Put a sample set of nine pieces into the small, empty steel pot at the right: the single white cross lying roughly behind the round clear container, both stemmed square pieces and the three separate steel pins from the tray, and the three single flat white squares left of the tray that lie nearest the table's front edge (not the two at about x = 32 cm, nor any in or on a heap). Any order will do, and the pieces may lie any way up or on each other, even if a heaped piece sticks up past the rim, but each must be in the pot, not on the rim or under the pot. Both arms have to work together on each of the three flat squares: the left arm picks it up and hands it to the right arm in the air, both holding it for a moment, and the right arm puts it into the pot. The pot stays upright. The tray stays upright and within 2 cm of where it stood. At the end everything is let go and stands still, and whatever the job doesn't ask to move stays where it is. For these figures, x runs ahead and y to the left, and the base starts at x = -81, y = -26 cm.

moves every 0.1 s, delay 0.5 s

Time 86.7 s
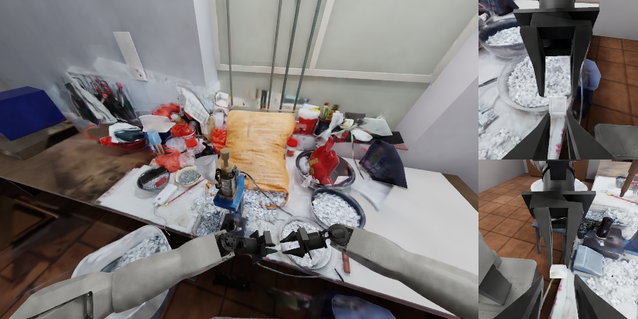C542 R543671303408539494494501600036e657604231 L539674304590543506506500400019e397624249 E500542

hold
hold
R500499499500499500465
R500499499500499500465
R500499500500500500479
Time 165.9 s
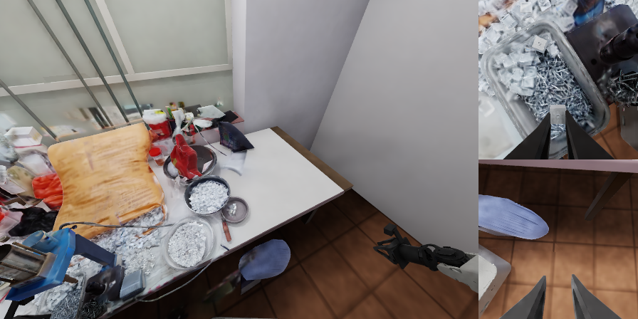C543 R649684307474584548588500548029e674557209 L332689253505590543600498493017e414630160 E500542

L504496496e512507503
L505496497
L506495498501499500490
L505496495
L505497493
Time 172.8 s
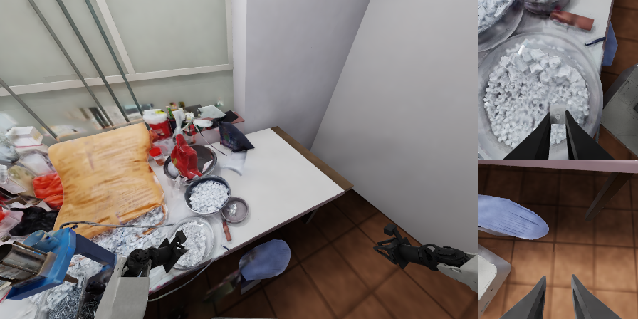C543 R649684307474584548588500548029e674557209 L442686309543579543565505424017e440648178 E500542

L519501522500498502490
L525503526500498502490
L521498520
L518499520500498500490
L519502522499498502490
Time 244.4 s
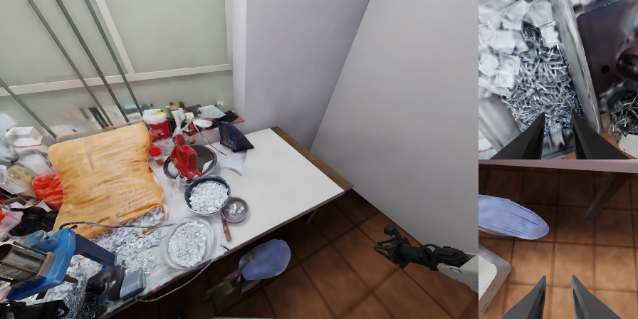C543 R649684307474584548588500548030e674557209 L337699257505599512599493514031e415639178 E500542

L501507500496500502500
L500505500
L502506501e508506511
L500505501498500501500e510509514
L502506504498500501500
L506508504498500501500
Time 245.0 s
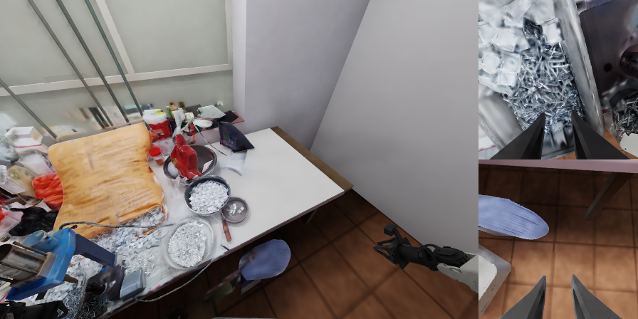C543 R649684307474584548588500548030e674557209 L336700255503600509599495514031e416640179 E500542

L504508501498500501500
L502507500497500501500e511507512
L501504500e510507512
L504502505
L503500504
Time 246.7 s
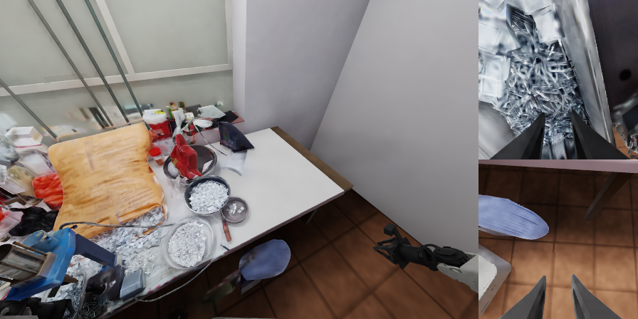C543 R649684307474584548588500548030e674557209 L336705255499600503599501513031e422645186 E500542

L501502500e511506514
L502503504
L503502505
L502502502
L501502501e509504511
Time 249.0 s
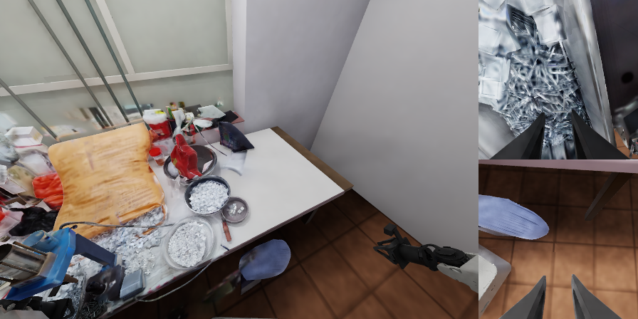C543 R649684307474584548588500548030e674557209 L337706258500600503599500514031e430650199 E500542

L500498500
L499498500
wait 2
L501499501500499499500
L502499503501498499500
L503498504501498499500
L504499505501497499500
L503499504e508502514
L501500502e508503516
L502500504
L501500503
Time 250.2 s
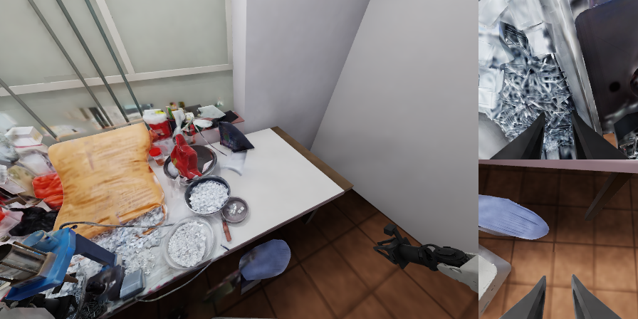C543 R649684307474584548588500548030e674557209 L338706259501600505599498515031e432651201 E500542

L500500501
L500501501
Le505501511
L500501500e506501512
L502502502
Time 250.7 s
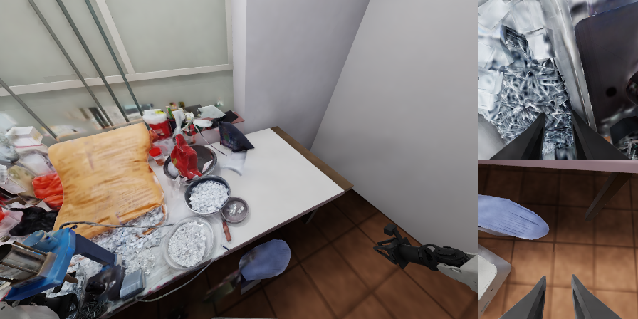C543 R649684307474584548588500548030e674557209 L339706260501600506598498518031e434652205 E500542

L502502502
L501502500
L501503500
L501503500e504500509
L501504500e505500511
L500500500
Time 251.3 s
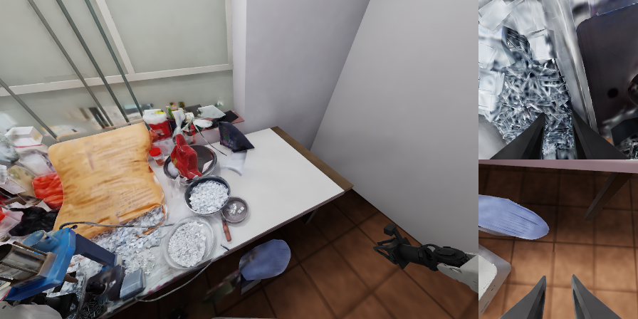C543 R649684307474584548588500548030e674557209 L338706260500600506598499518031e436652208 E500542

L500500500
hold
hold
L500502499500500500469
L500503499500500500469
L502503500500500500480
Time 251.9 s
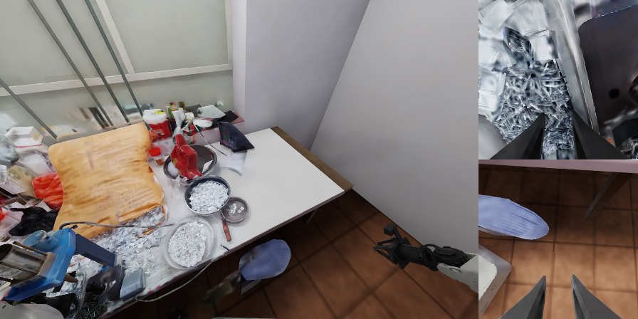C543 R649684307474584548588500548030e674557209 L338706260500600506598499518031e437652211 E500542

L502502500500500499480
L502502500500500499480
L502503500
L502502500
L502502500
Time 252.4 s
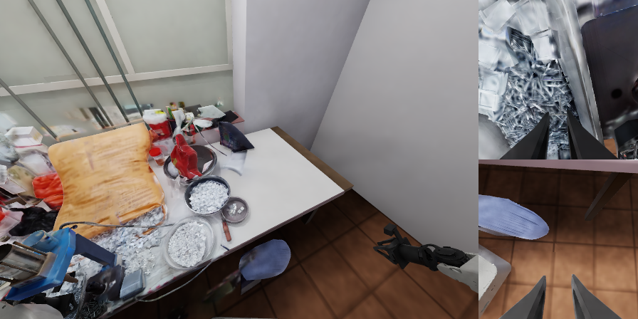C543 R649684307474584548588500548030e674557209 L338706260500600506598499518021e436652210 E500542

L500493496501501499490
L498484493503501498490
L496479490504502497490
L489476486504502499490
L491482491503502500490
L493488497
L497494501
L498495503
L498495503
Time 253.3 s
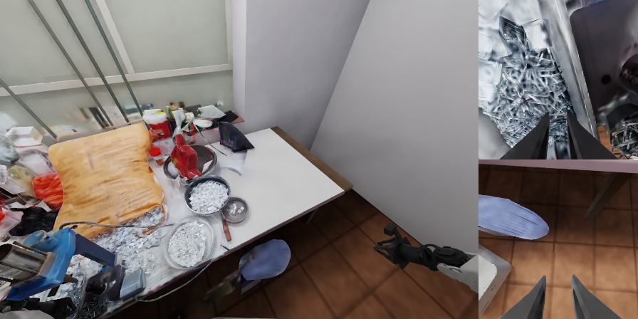C543 R649684307474584548588500548030e674557209 L339703257506599510599492515021e436652208 E500542

L498496502
L499496501
L499497501
L499498500
hold
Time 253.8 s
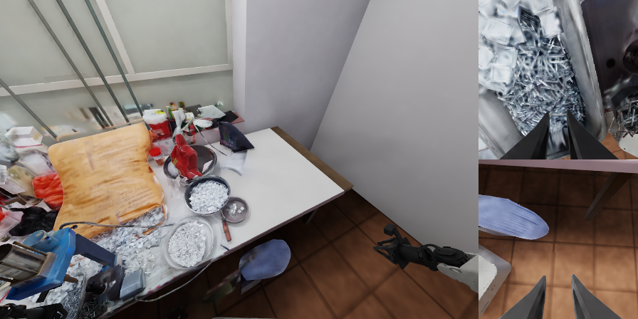C543 R649684307474584548588500548030e674557209 L337700255505599511599493514021e434652206 E500542

hold
L499489495502501499508
L497479490505502498500
L501476483509507499500
L504478475511511500500e500495458
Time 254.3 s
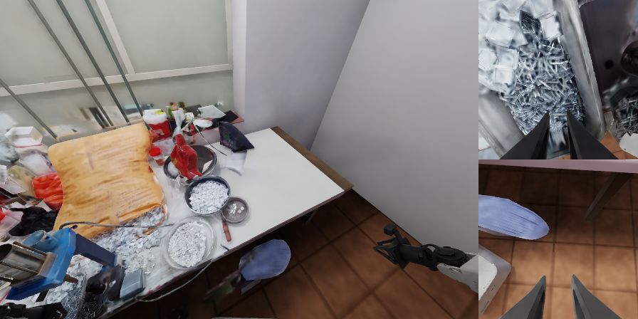C543 R649684307474584548588500548030e674557209 L337700255505599511599493514021e434652205 E500542

L514487474512514500500e505494449
L519493470511516500500e510493447
L519495469510515501500
L519495472510514501500
L523494482512515501500e512489457
L526494485511515500500e509485450
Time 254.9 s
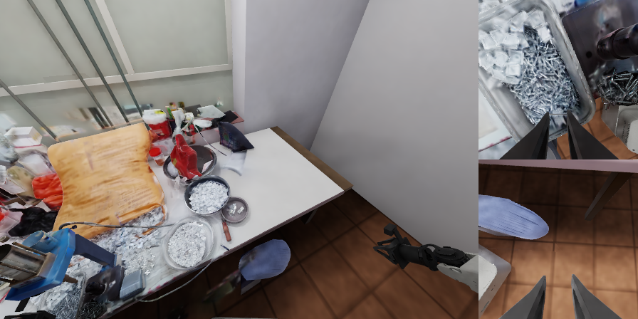C543 R649684307474584548588500548030e674557209 L338689252510595528599490498021e434651197 E500542

L533495487510518500500e509483449
L536494489509518500500
L536498500506514499500
L537501514505511498500e505487473
L537500521505511498500e498483468
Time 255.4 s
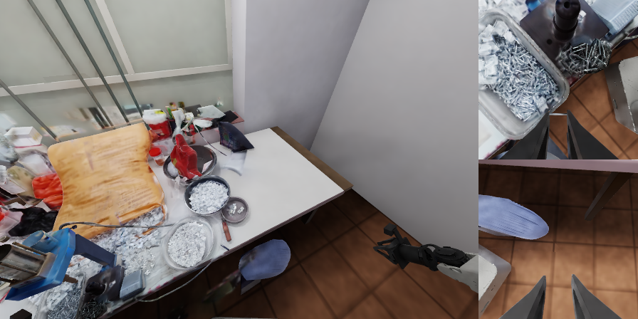C543 R649684307474584548588500548030e674557209 L348686244519588544595494469021e439648180 E500542

L523499506501508499500e491480466
L516497502499506500500
L518497511500506500500
L530498523502508499500e491488485
L523499518501506499500e486484481
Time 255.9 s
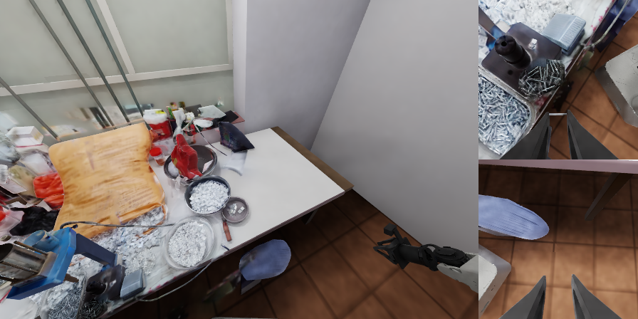C543 R649684307474584548588500548030e674557209 L367685248533581549584499446021e442643166 E500542

L520499510499506500500
L516497510500506501500
L527498520502507499500e491494496
L524499518502506498500e489492494
L519498514500506500500
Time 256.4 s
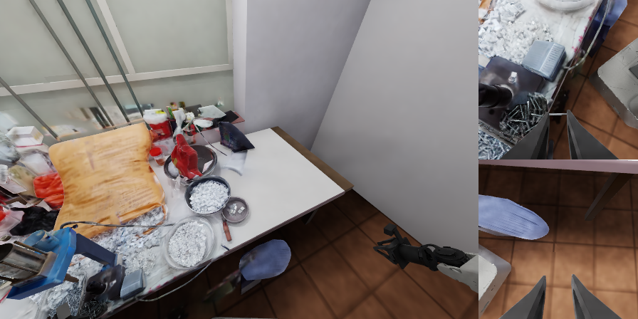C543 R649684307474584548588500548030e674557209 L380685255541579546577498436021e439639158 E500542

L517497515500505501500
L527498522501506500500
L522499518501504499500e493497501
L518499517501502500500e491497500
L520499518500503501500
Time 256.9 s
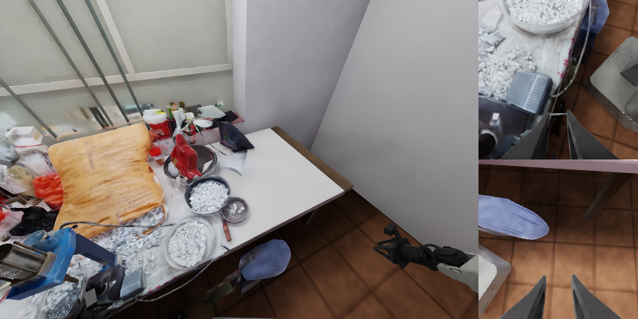C543 R649684307474584548588500548030e674557209 L389684261545578543570499429021e435636155 E500542

L525500522500503501500
L521499518
L518498519
L520500521500499502500e500503507
L527502525e501505509
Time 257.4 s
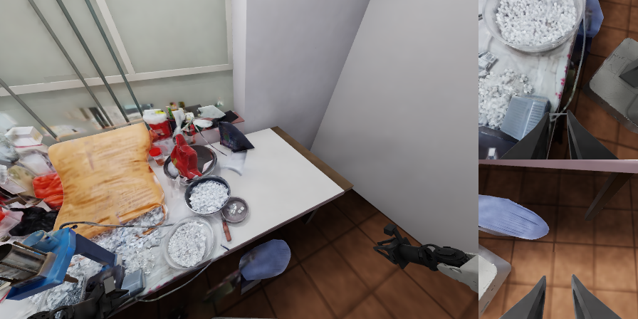C543 R649684307474584548588500548030e674557209 L400685270548578540565499424021e433636157 E500542

L521500519
L515498520501499502500
L517500522500498503500
L528500526500499501500
L521499520
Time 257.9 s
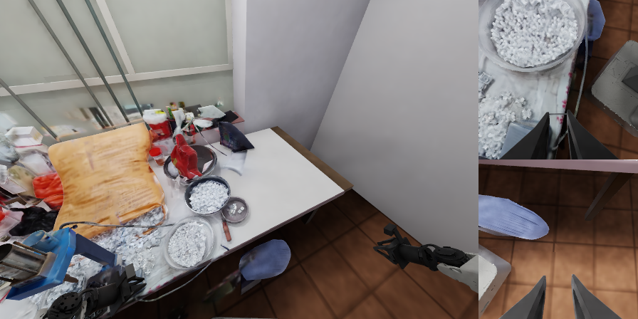C543 R649684307474584548588500548030e674557209 L414686280549578539563499422021e433638160 E500542

L517498520501498501500
L519501521500497502500
L528502525
L522499520
L516498520501498501500
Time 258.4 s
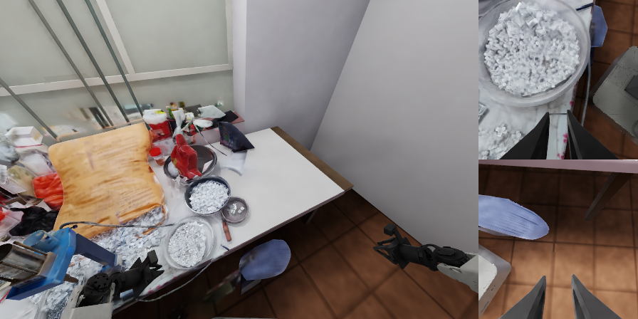C543 R649684307474584548588500548030e674557209 L424686291548578540563501422021e435642166 E500542

L518500522500497502500
L527502526500498502500e505506517
L523499520e503505513
L517499519
L517502521500498502500
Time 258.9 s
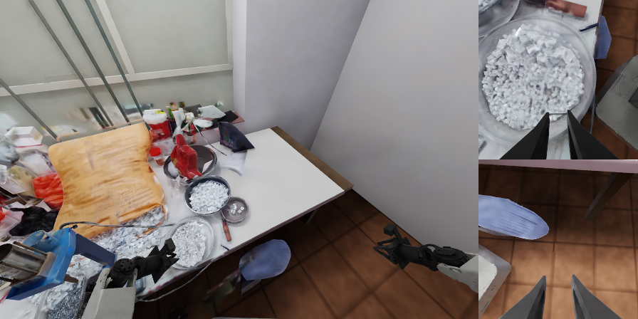C543 R649684307474584548588500548030e674557209 L432687300544580542565503424021e439646173 E500542

L525503526
L521500520500499500500
L517500520
L519502522500497502500
L526504525500498502500
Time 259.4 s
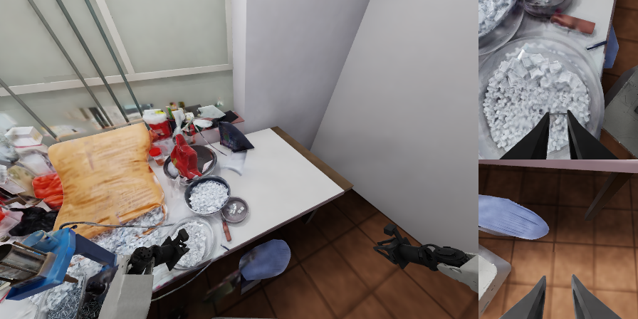C543 R649684307474584548588500548030e674557209 L443688310541581543567506426021e441649180 E500542

L523500520
L519500520500498500500
L518502523499497502500
L526503526
L523499520
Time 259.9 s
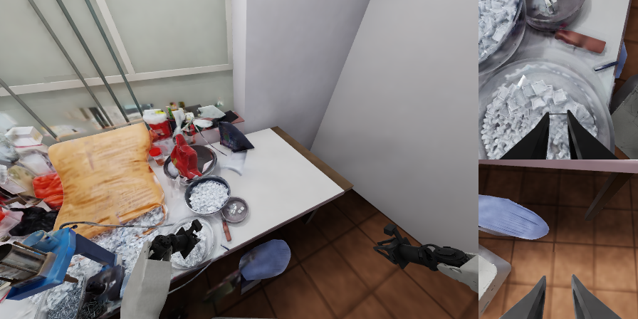C543 R649684307474584548588500548030e674557209 L455689321539581543568507427021e445652188 E500542

L519499521501498500500
L519502522500497502500
L526504525
L525499519
L520498521501499500500e523500519
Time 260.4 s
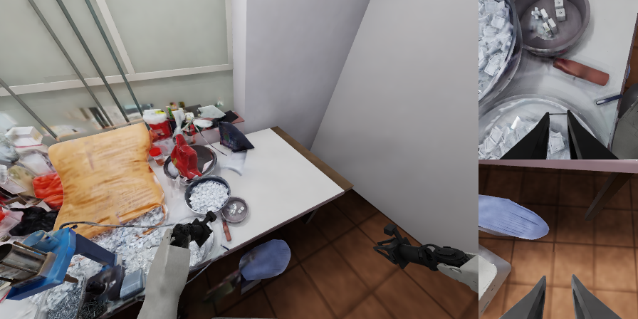C543 R649684307474584548588500548030e674557209 L468689331538581544568507427021e451654198 E500542

L520501523500498502500e525500522
L528504526
L525499520500499499500
L522498521500498500500
L521502522500497502500
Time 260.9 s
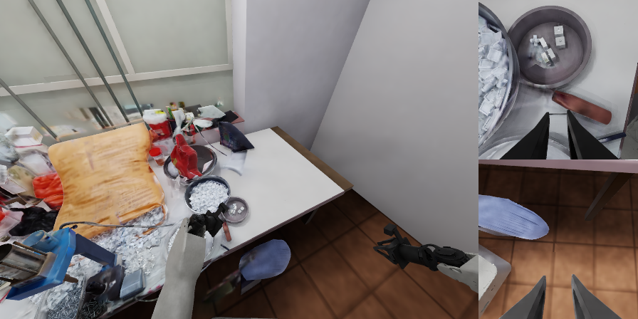C543 R649684307474584548588500548030e674557209 L476690340535582545569510428021e458655208 E500542

L526505525
L524499518
L521499517500499500500
L517502517
L516506515
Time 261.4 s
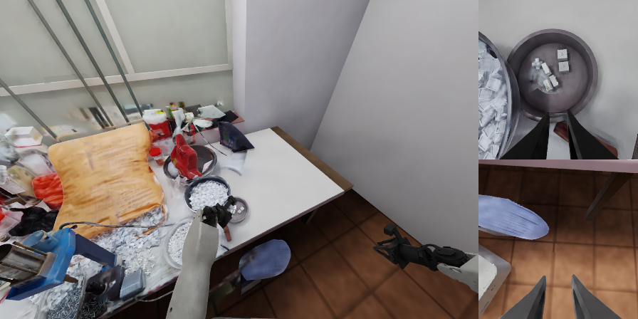C543 R649684307474584548588500548030e674557209 L486692351530583546572512431021e467655217 E500542

L516503514499499500508
L514501511
L510500507e500498508
L500500500500500500507
L500500500
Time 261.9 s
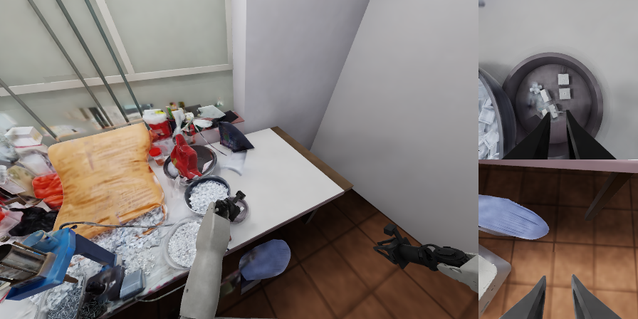C543 R649684307474584548588500548030e674557209 L496694359530584546572512432018e473653225 E500542

L497501501
L499501501500499500507
hold
hold
L499501499499500500507
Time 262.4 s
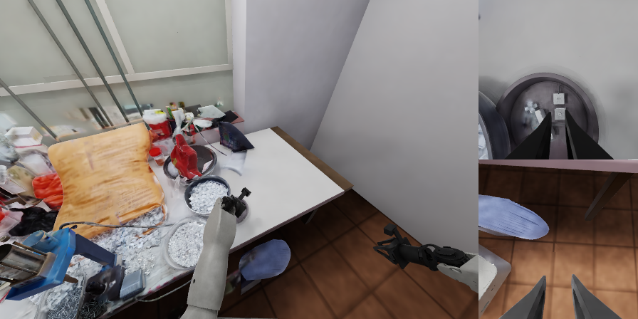C543 R649684307474584548588500548030e674557209 L501693362531583546572512431015e475653228 E500542

hold
hold
L500499500500499500507
hold
hold
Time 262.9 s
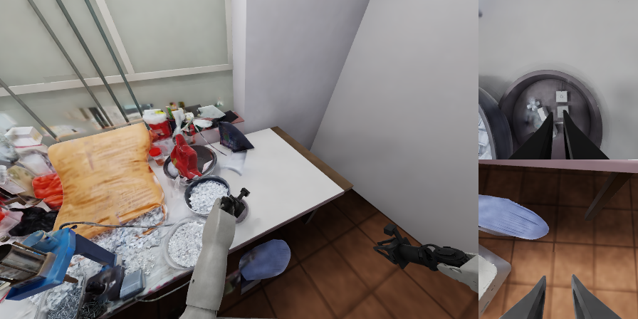C543 R649684307474584548588500548030e674557209 L500693362530583546572512432011e474653228 E500542

L501499500500500500507
hold
hold
L500499499500500500507
hold
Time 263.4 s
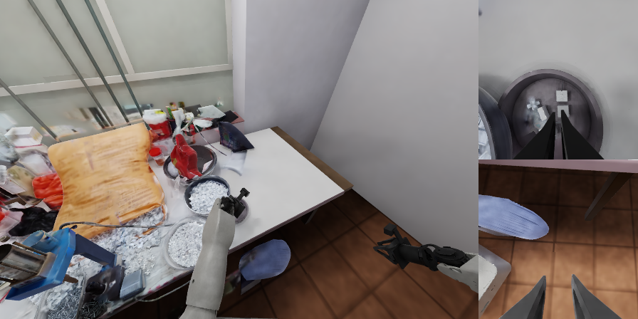C543 R649684307474584548588500548030e674557209 L500694362530583546572512432007e474653228 E500542

hold
L500499500500500500507
hold
hold
hold
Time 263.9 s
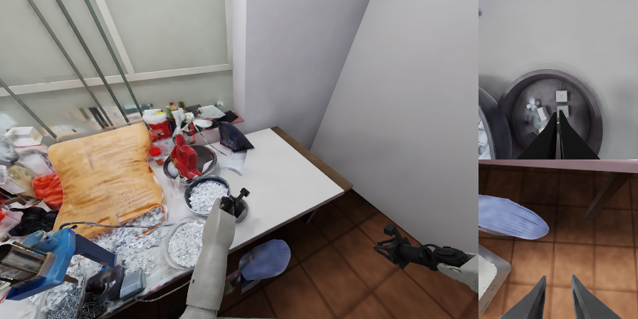C543 R649684307474584548588500548030e674557209 L500694362530583546572512432002e474653228 E500542

hold
L500500500500504502514
L500500499499507503512
L497501499499512506507
L493500501500515507500
L491500501500517508500
L491501500499517509500
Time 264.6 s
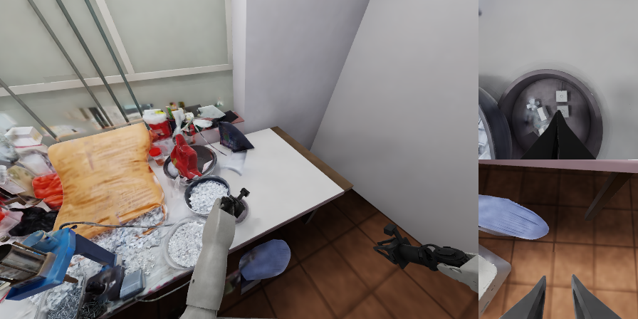C543 R649684307474584548588500548030e674557209 L500694362530584546572512431004e473653229 E500542

L492501500499517509500
L492500501499517509500
L492500501499517509500
L492501501499517509500
L493501501499517508500
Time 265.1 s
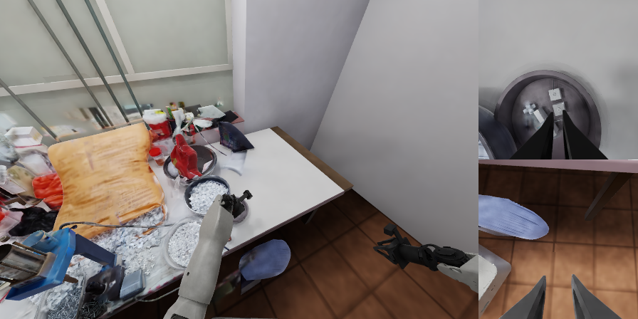C543 R649684307474584548588500548030e674557209 L501695360532588536550516415011e462652234 E500542

L493501501499518508500
L493500500499518508500
L492500501499517508500
L492500501499517508500
L493501501499517508500
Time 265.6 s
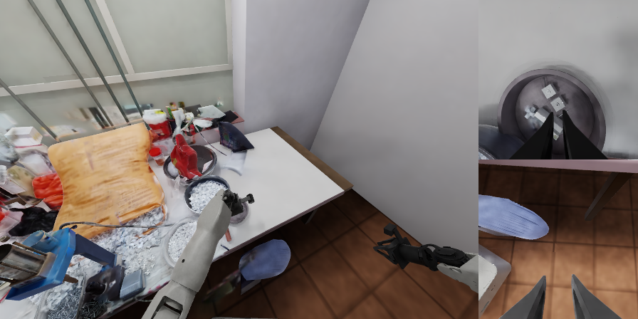C543 R649684307474584548588500548030e674557209 L500695359529593524519519404011e451650242 E500542

L494501501499517508500
L493501500499517509500
L493501500499518509500
L494501501499518508500
L493502501499517508500
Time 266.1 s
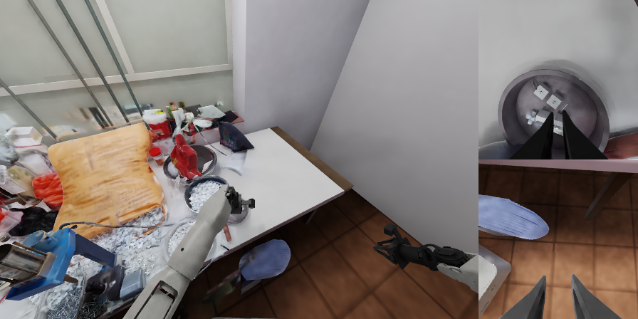C543 R649684307474584548588500548030e674557209 L500697358523596514486517403011e445646250 E500542

L493502501499517508500e488488517
L494503500499516507500e488488516
L492503501498515507500
L492504503499510505500
L495505503500506503500
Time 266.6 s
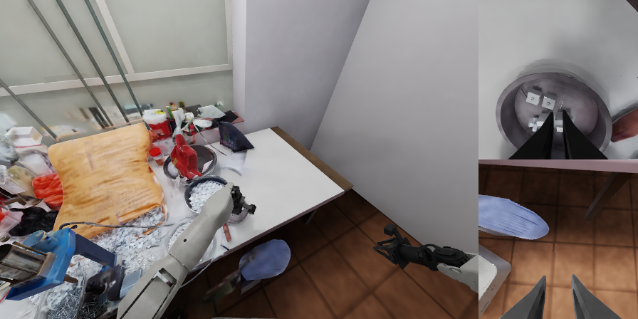C543 R649684307474584548588500548030e674557209 L499698357512599507454512412011e441643257 E500542

L497506501500504502500
L497505499
L497502500e496496503
Le495496503
L498499501
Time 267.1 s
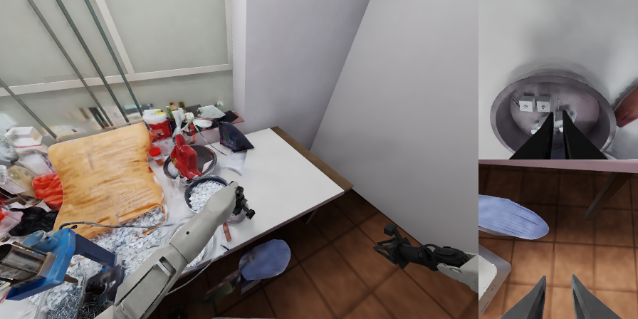C543 R649684307474584548588500548030e674557209 L498700357504600504436506424011e438639262 E500542

L497498502
L498498501
hold
hold
hold
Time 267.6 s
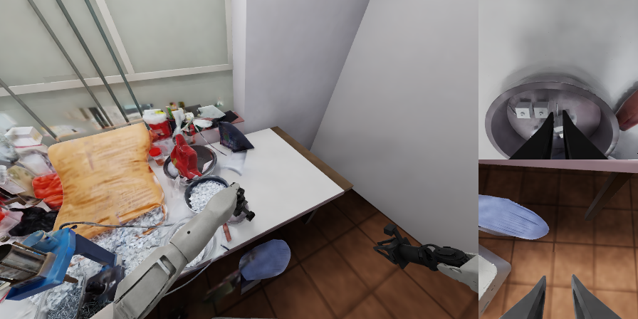C543 R649684307474584548588500548030e674557209 L498702356502600503433504426011e438639263 E500542

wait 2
L500502501
L500505501
L499507501
L500507500499501501500
L501507499
L503507499
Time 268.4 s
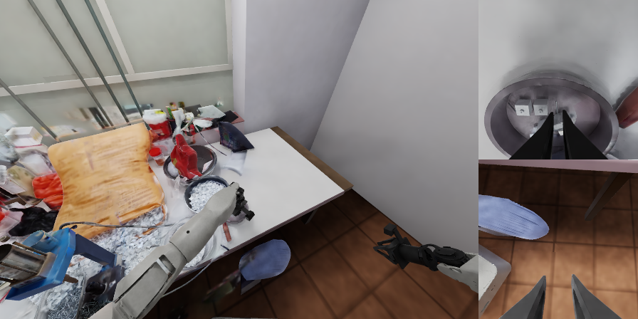C543 R649684307474584548588500548030e674557209 L497702356503600503433504425011e437638263 E500542

L504506500
L503507499e500497503
L503505499e499497503
L501502500
hold
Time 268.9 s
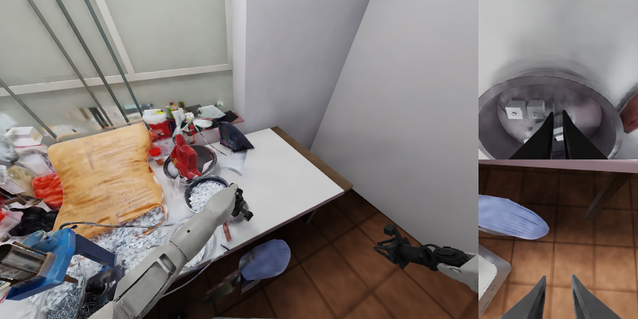C543 R649684307474584548588500548030e674557209 L496706357502600502434503425011e438638263 E500542

L499500501
L499501501
hold
L500502500
L500502499
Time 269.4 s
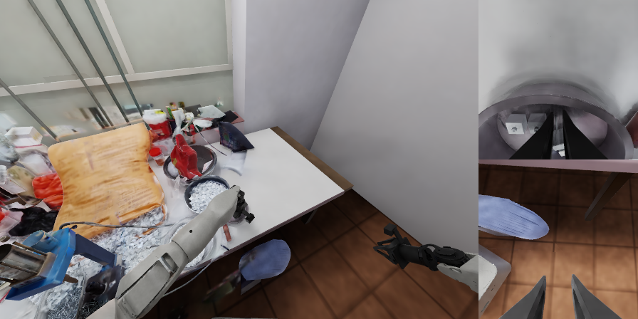C543 R649684307474584548588500548030e674557209 L498708356502600502433503426011e438638264 E500542

L500503499
L500503500
L500500500
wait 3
L501502500500500500489
L501504499500500500489
L500504499
L499503499
L499503499
L499503499
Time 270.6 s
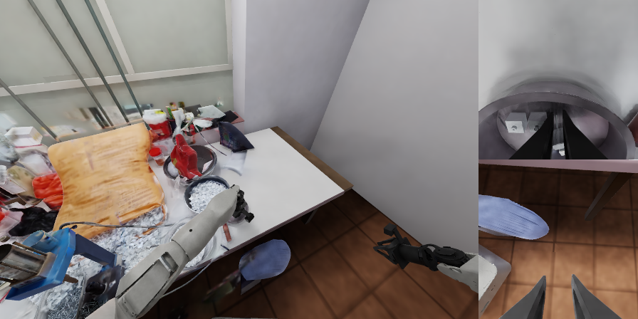C543 R649684307474584548588500548030e674557209 L497708357502600502433503426002e438638264 E500542

L499493497
L499483495
L501478492
L500476495
L499486496
L500495498
L501500498
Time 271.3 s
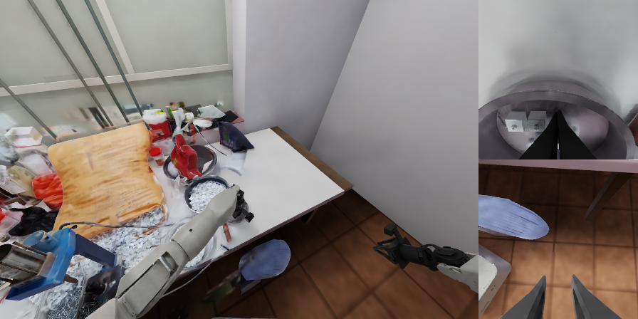C543 R649684307474584548588500548030e674557209 L497707356501600502433502426001e438638264 E500542

L500501498e496497502
hold
hold
hold
L501498500
